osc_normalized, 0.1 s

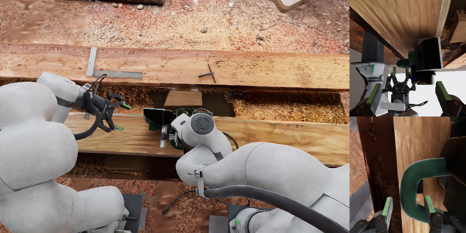R 285 0 90, 4 9 -100, 100 5 4, 52. L 358 252 154, -12 -81 -58, 99 -15 0, 86. Camera 30 35 1112, 35 2 -94, 10 -100 1

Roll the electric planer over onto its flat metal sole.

[0.000, 0.001, -0.022, 0.002, -0.001, 0.007, -0.25, 0.000, 0.000, 0.000, 0.000, 0.000, 0.000, -1.00]
